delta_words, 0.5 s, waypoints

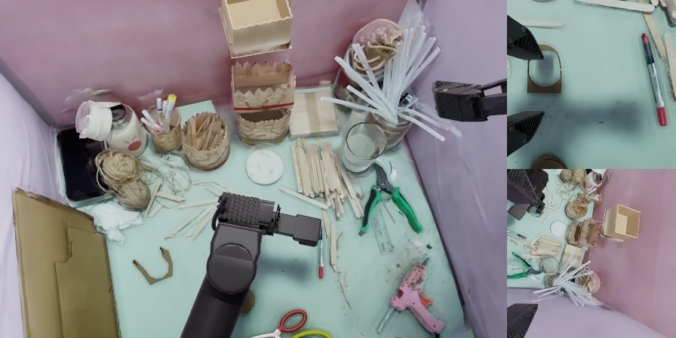R 234 479 271, -21 83 51, 93 1 38, 108. L -7 1067 221, 1 100 3, -19 3 -98, 65. Camera 1104, 0 95 33, 100 0 0

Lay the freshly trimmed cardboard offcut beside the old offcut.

L right 2 down 24 near 5 tipnear 1 close 38
